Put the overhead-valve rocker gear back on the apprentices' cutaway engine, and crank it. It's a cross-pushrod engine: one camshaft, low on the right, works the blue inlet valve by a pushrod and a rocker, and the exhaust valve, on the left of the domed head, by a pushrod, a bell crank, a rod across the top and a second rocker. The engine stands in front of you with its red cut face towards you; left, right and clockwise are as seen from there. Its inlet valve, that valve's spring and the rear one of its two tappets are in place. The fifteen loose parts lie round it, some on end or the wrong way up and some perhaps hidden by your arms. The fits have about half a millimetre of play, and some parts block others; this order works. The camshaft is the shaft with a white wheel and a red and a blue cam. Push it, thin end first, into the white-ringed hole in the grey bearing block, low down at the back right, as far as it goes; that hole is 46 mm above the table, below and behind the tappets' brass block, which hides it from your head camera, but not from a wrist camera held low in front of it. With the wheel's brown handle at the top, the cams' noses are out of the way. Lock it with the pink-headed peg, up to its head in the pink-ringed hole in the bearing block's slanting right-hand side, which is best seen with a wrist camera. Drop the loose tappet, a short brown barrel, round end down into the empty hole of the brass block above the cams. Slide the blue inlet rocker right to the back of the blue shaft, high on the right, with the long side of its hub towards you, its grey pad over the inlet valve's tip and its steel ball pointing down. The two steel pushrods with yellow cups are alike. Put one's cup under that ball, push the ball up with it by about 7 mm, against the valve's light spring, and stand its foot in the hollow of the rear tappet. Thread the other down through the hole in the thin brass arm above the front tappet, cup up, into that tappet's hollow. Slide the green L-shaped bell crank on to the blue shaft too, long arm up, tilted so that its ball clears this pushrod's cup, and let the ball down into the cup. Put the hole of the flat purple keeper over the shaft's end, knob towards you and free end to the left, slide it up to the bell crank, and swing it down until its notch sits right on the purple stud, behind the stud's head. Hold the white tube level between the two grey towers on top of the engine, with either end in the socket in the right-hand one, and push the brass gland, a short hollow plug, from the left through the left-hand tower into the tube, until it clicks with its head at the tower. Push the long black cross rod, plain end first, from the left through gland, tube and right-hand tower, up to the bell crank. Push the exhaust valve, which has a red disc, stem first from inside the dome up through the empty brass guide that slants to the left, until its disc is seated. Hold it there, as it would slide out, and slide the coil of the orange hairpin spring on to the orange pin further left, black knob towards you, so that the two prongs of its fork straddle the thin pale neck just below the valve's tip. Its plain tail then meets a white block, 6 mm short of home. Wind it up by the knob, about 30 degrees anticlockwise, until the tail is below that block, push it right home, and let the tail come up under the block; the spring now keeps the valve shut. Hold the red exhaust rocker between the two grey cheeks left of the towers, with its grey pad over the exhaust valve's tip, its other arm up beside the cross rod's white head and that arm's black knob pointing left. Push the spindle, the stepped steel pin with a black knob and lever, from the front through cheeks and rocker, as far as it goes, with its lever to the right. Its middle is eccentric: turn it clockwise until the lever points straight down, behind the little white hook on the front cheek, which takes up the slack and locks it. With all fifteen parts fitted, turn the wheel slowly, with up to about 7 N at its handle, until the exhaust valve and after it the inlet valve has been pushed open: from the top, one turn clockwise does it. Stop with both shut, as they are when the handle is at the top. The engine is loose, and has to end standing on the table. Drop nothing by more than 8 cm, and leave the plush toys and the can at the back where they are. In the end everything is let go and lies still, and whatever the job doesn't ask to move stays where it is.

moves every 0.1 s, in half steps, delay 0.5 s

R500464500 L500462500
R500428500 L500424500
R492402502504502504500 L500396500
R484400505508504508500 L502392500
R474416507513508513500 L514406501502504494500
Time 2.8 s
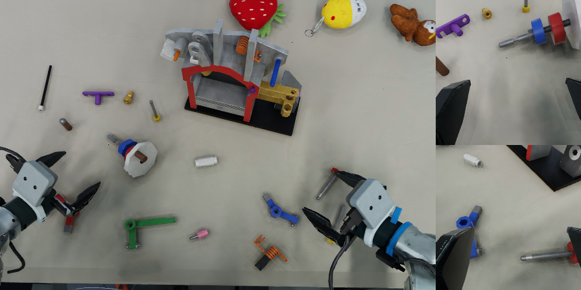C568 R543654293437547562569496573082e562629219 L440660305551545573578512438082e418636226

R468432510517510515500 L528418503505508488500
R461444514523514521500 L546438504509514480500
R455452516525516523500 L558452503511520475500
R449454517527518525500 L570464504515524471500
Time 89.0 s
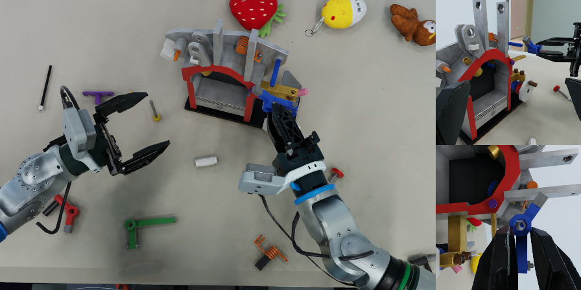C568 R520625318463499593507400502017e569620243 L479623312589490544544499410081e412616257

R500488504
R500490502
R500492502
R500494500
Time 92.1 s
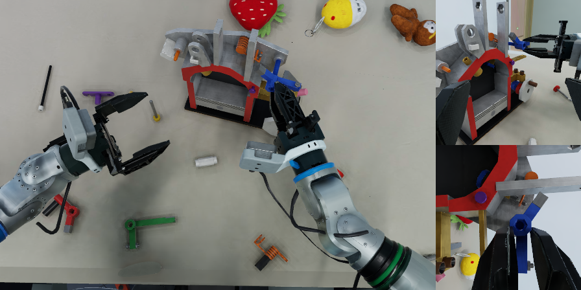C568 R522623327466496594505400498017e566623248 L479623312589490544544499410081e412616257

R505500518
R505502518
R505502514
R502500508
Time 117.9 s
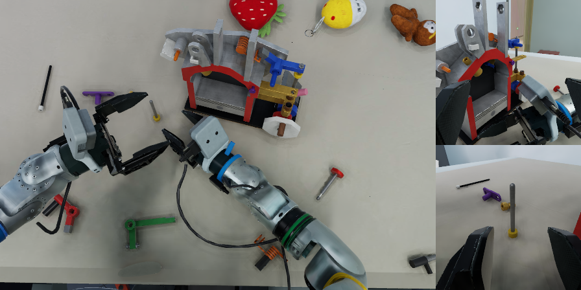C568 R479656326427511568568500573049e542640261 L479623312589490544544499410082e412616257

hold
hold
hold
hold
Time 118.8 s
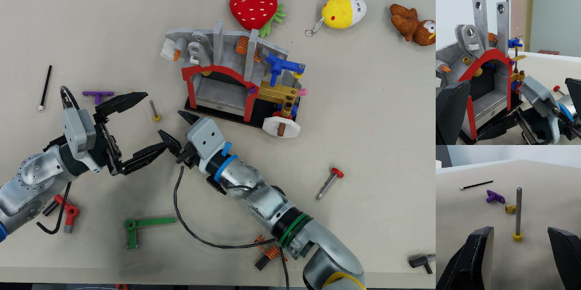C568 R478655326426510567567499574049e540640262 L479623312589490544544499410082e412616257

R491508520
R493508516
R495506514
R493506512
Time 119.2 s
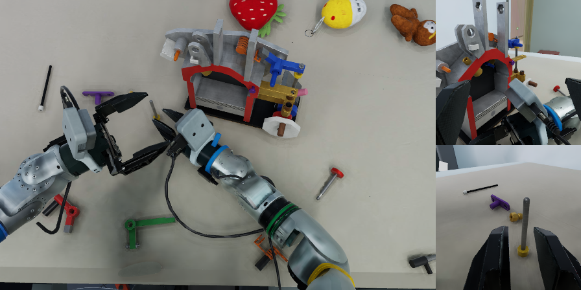C568 R473655329423509563563499577024e536639265 L479623312589490544544499410082e412616257

R493504512
R491504512
R497504510
R500504506498500500476
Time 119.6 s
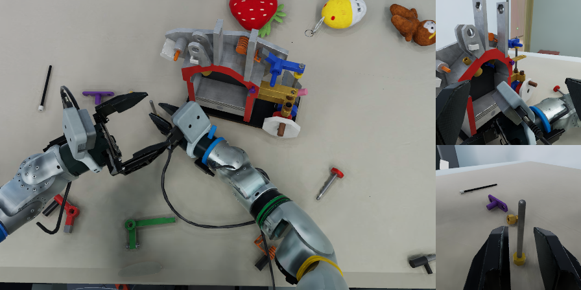C568 R470656333422509562562499578024e531638268 L479623312589490544544499410082e412616257

R502502502498500500476
R502500502498500500489
R502500500498500500495
R502500500498500500495
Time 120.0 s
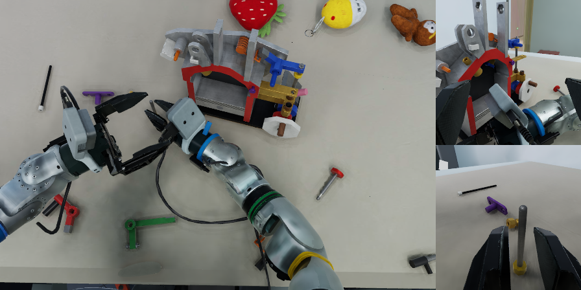C568 R468656334422509562562499578024e528637269 L479623312589490544544499410082e412616257

R500500500500500500495
hold
hold
hold
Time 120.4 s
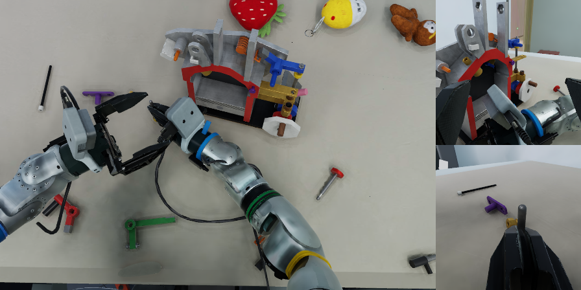C568 R468656335422509562562499579005e527637269 L479623312589490544544499410082e412616257

hold
R508476496
R513450489
R505456486
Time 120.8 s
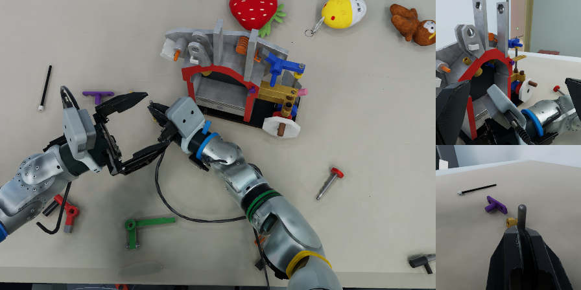C568 R468656335422509562562499579005e528637269 L479623312589490544544499410082e412616257

R493478486
R496496494
hold
hold
hold
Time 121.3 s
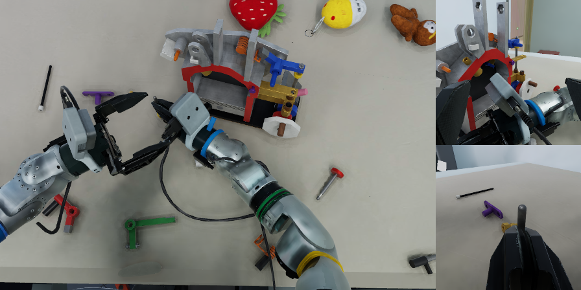C568 R471651334422509562562498578005e532636269 L479623312589490544544499410082e412616257

hold
hold
hold
R528490491507504488495
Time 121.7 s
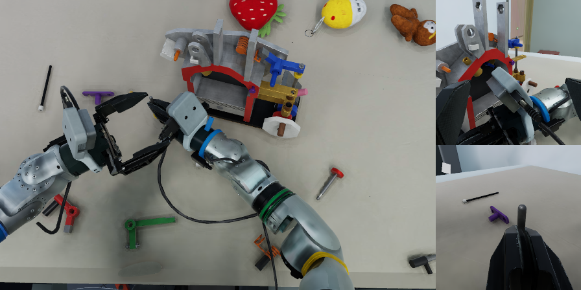C568 R469650333421509561561499579005e533636269 L479623312589490544544499410082e412616257

R551480477515506473495
R539480474515502475495
R530476466515500475495
R544474468517504471495
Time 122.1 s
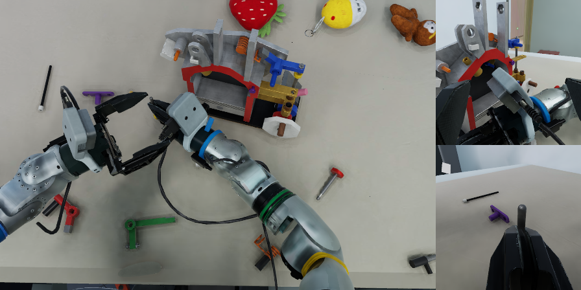C568 R469650333421509561561499579005e535636268 L479623312589490544544499410082e412616257

R541478474515504475495
R537476470515502475495
R551476471517506471495
R545480480515506475495
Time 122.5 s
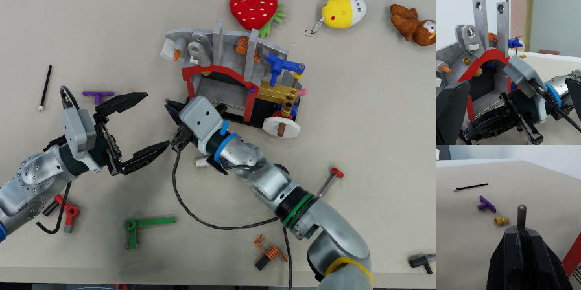C568 R478647330425515565563485576005e545634266 L479623312589490544544499410082e412616257

R541476478517504475495
R555474481520506469495
R573470482524510461495
R569468483524508463495
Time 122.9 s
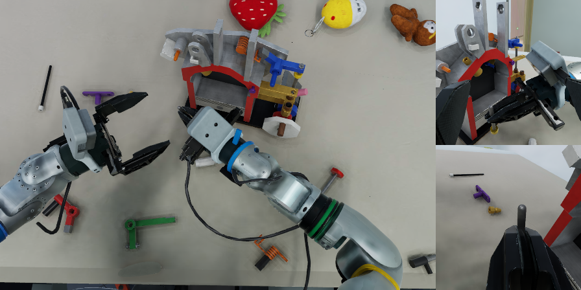C568 R486644326430521568562470573005e552630264 L479623312589490544544499410082e412616257

R567470487526508463495
R568472491526508463495e530464462
R566472495528508461495e524466463
R568472501528508461495
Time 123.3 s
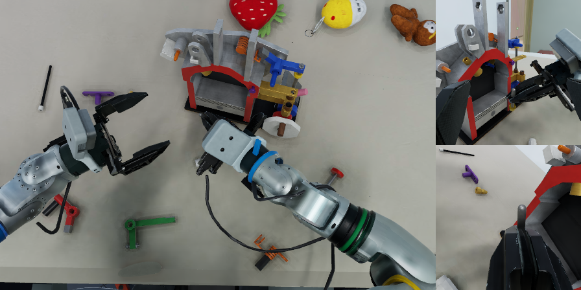C568 R498640321438527574556449566005e562623259 L479623312589490544544499410082e412616257

R568470503528508461495
R566472503528508461495
R560470503528506461495
R560470505530506460495
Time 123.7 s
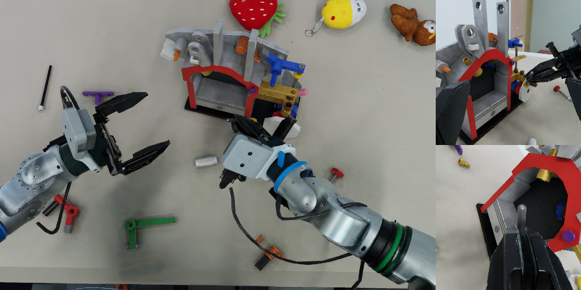C568 R508636319447530579546432557005e567615253 L479623312589490544544499410082e412616257

R558470503530506460495
R556470503528506461495
R552468503528504461495
R552468503528504461495
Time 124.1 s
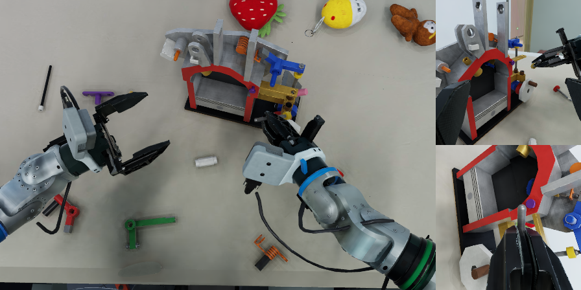C568 R520632318458529586529415543005e571608247 L479623312589490544544499410082e412616257

R550468503530504458495
R550468503530504458495
R548468504530502458495
R546470504528502459495
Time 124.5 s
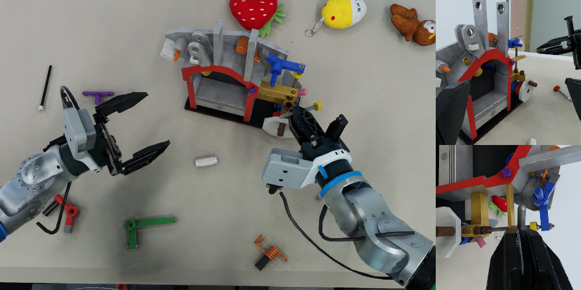C568 R530626318467522592507404526005e572600242 L479623312589490544544499410082e412616257

R540470502528502459495
R536470502528502459495
R534472502530500456495
R532472502530500456495
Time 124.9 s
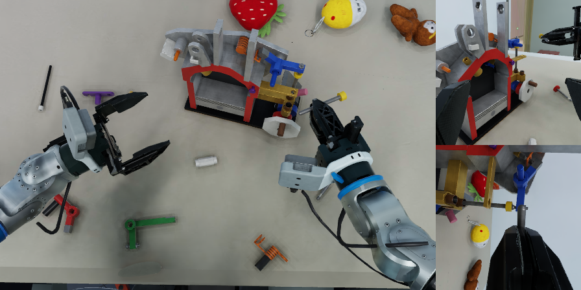C568 R537620318471514595485402509005e571595238 L479623312589490544544499410082e412616257

R526472501530500456495
R522472501528500457495
R518476501528498457495
R514480503528496455495
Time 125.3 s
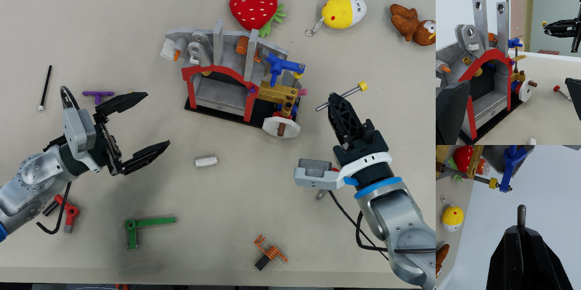C568 R540616318471506596466406496005e571592237 L479623312589490544544499410082e412616257

R508488506528494455495
R502494506528494457495
R498502508528494457495
R497506510528494457495
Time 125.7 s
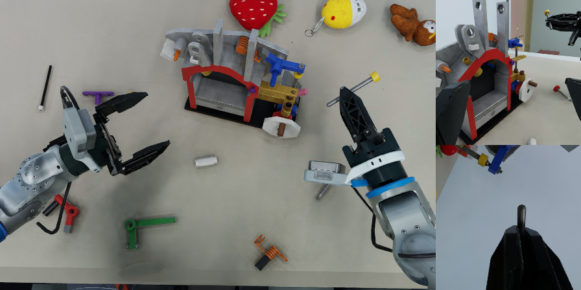C568 R543611318469496595447418480005e571592236 L479623312589490544544499410082e412616257

R491514514526492455495
R487516515526490455495
R483524517526490455495
R479530519526490455495
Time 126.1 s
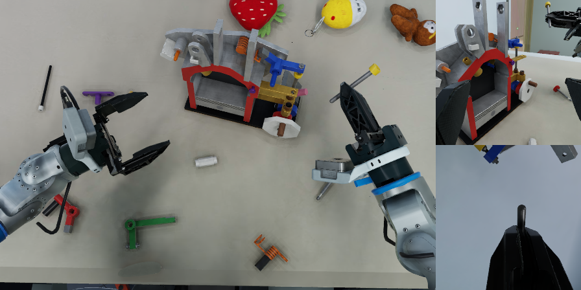C568 R542609318462489592431437464005e571594237 L479623312589490544544499410082e412616257

R479532521524492455495
R481532521524492457495
R485530521520494463495
R489526523516496469495
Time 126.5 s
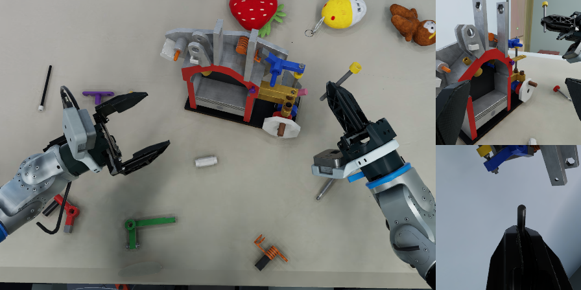C568 R537612320452485586423460450005e572600241 L479623312589490544544499410082e412616257

R495518520513498475495
R501514520507500484495
R505512520503502490495
R505508520502502494495
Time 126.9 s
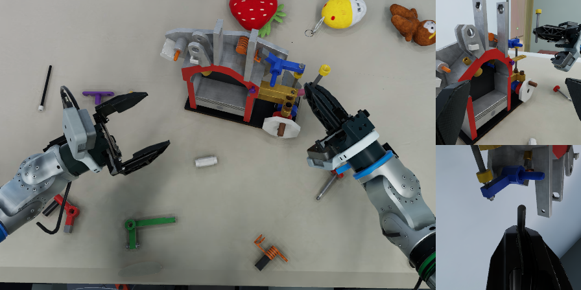C568 R531618323441486579422488439005e571608246 L479623312589490544544499410082e412616257

R505506520502504496495
R505506520504504496495
R507506518504504496495
R511502513502504496495
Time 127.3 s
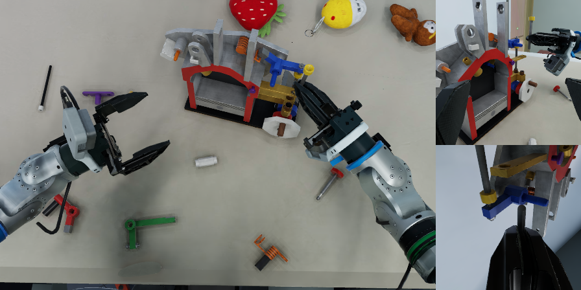C568 R529621326438488577422498437005e570611250 L479623312589490544544499410082e412616257

R510498507
R508498506
R510496505
R510496505
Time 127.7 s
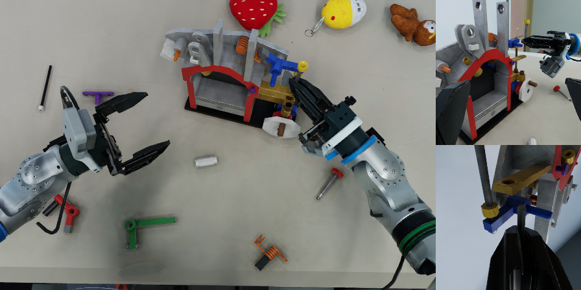C568 R528622329437488577423498437005e569613252 L479623312589490544544499410082e412616257

R510496503
R508496504
R504496502
hold
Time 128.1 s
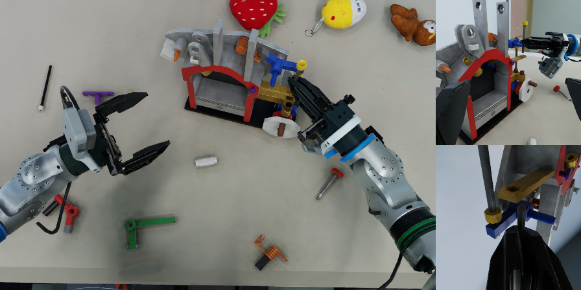C568 R528623329437489577422499437005e568613253 L479623312589490544544499410082e412616257

hold
hold
R500508498498500496495
R500514498494500494495
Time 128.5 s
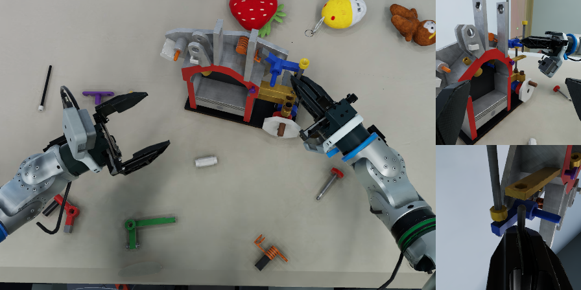C568 R529622330438489578422500438005e568613253 L479623312589490544544499410082e412616257

R498514498494500496495
R496510498
R498506498
R498508498
R498512500
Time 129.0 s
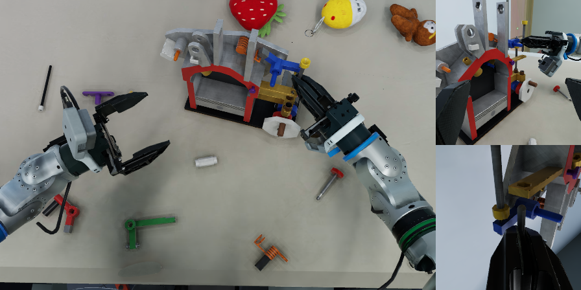C568 R529623330438490578422501438005e568613253 L479623312589490544544499410082e412616257

R498514500
R500516500
R500518498
R500522498
R498516498
R498514498
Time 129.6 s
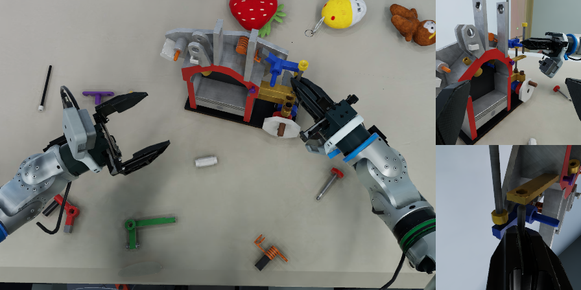C568 R529624330438492578422501438005e568613253 L479623312589490544544499410082e412616257

R498508498
R498508498
R498508498
R498508498
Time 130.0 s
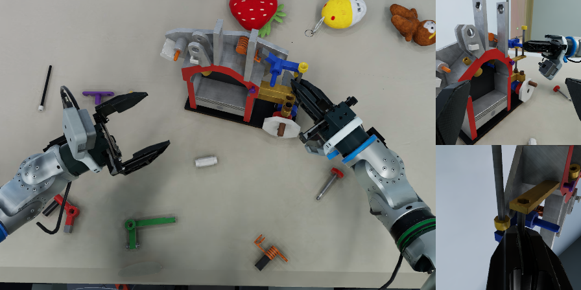C568 R529626330438492578422501438005e568614253 L479623312589490544544499410082e412616257

R498506500
R498504500
hold
hold
hold
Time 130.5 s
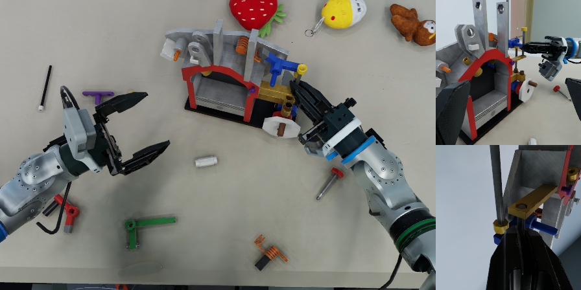C568 R529626330438492578422501438005e568614253 L479623312589490544544499410082e412616257

R500508500
R500516500
R500522500
R500522500
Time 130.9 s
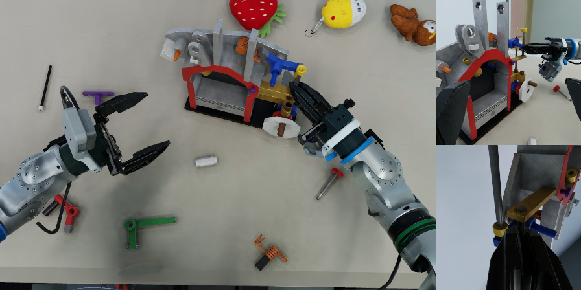C568 R529627330438492578422500438005e568615253 L479623312589490544544499410082e412616257

R500526498502500500495
R500534498
R498538498
R496542498492498496495
R494544496490498497495
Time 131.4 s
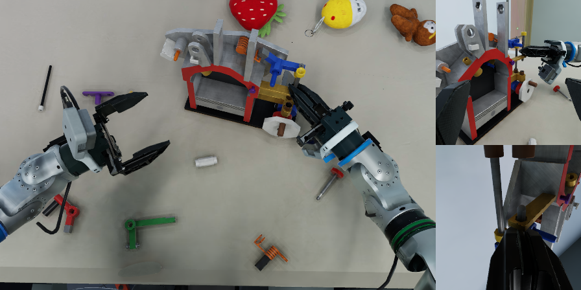C568 R529629330439490578421501438005e567617253 L479623312589490544544499410082e412616257

R492550496488498497495e493504510
R492556496486498497495e493506510
R494556498484498499495
R494556498480498499495
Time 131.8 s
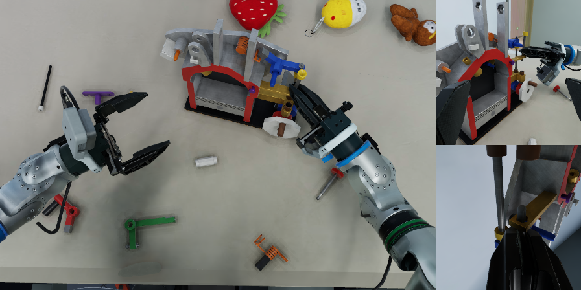C568 R529629330439484577421503438005e566619254 L479623312589490544544499410082e412616257

R494556498478498497495
R494556498478500497495
R494556498478500497495
R494556498478500497495
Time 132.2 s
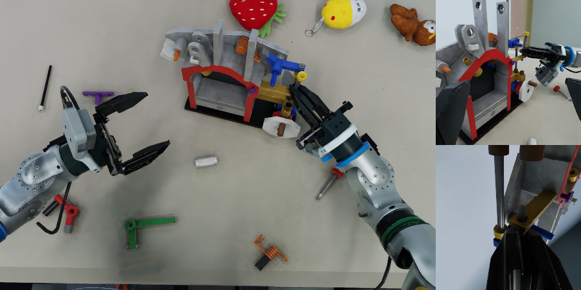C568 R529628329438480576422506438005e565619255 L479623312589490544544499410082e412616257

R494556498476500495495
R494556498476500495495
R492556498476500495495
R494556498478498495495
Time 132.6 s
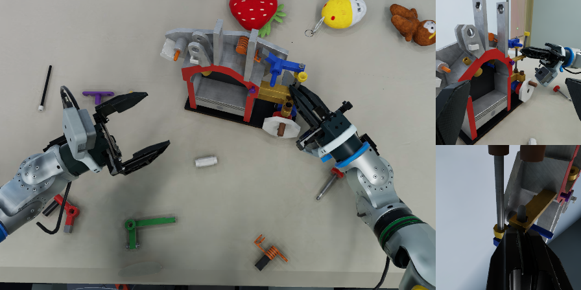C568 R529628329438479576422506438005e565620256 L479623312589490544544499410082e412616257

R494556498478498495495
R494556498478498495495
R494556498476500497495
R494554500476500497495
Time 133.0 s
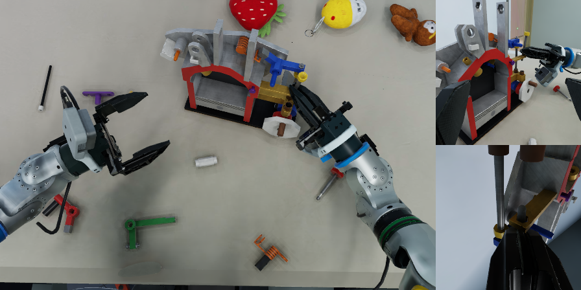C568 R529628329438479576422506438005e565620256 L479623312589490544544499410082e412616257

R500500500500500500495
hold
R498508498
R498510500
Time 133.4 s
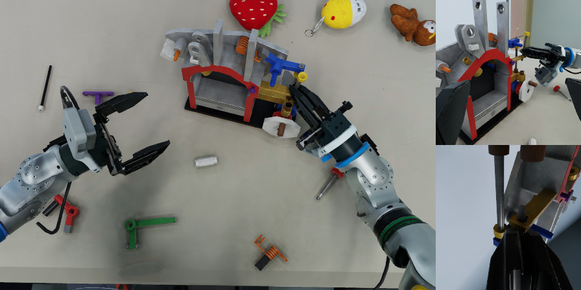C568 R529628329438479576422506438005e565620256 L479623312589490544544499410082e412616257

R500512500
R500512500
R498512500
R500512500
R500512500
R498508500492500498495 L528504503494492504478
R498506500490500499495 L558510505488484509478
R500508502488500499495 L574514502487482511488
R500506502488500499495 L576520502487480513481
R500504502488500499495 L578522504485478515482
